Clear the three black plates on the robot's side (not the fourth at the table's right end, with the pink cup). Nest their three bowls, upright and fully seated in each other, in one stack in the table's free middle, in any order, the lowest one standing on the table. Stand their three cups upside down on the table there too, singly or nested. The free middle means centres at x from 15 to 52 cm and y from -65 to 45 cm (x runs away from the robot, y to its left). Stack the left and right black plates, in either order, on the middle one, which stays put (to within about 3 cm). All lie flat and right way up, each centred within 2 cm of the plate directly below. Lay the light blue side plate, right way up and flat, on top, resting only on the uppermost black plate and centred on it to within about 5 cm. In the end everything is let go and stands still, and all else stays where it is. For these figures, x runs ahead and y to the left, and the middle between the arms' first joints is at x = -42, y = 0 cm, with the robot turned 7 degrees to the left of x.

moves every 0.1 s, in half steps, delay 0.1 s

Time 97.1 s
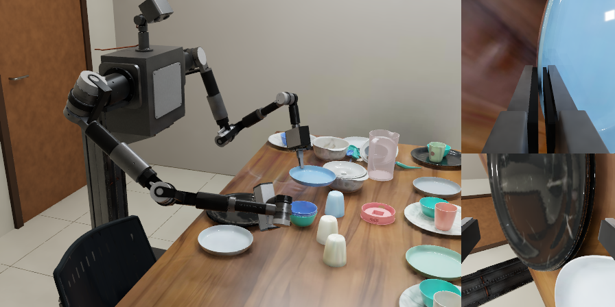C520 R524708661477554581515584448069e452666607 L579704757512591460527458413002e505684824

R500498496 L502496499
hold
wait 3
R485492465e485504478
R448472391e453508432
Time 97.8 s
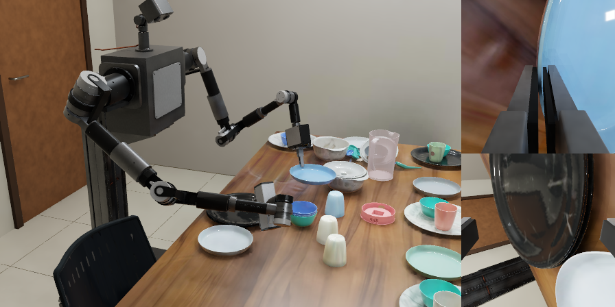C520 R523707659477554581515584448070e451666604 L580703757512591460527458413002e506684824

R420458342e427508404
R430468366e435504420
R470488443e469502465
R494498490
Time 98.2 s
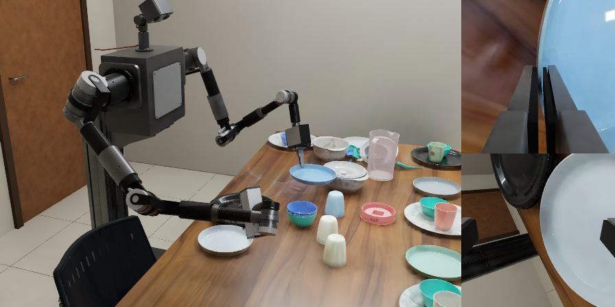C520 R510700633477554581515584448070e441667590 L580703757512591460527458413002e506684824

hold
hold
hold
L477506479500510500498e498502494
L420520426503536501498e487508477
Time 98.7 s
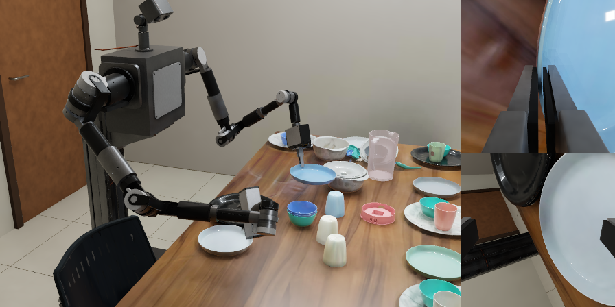C520 R510700633477554581515584448070e441667589 L579703757512591460526458413002e505684823

L351530373503564503498e477514457
L302528351503582501499e469518446
L286520361499584498499e466518444
L312508394496570500499e467514453
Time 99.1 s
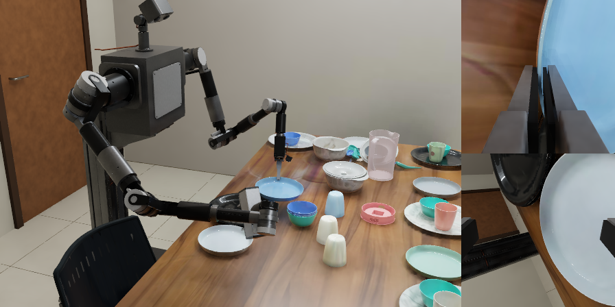C520 R510700633477554581515584448070e441667589 L546708731492592461481460410002e501686815

L376502438496544501498e477508468
L450500476498518501499e491504486
L492500497
hold
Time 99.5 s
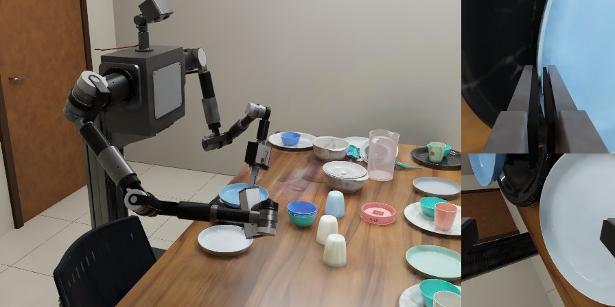C520 R510700633477554581515584448070e441667589 L524709719480591463458458420002e497688809

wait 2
L500510500
L500520500
L500524500
L498526501
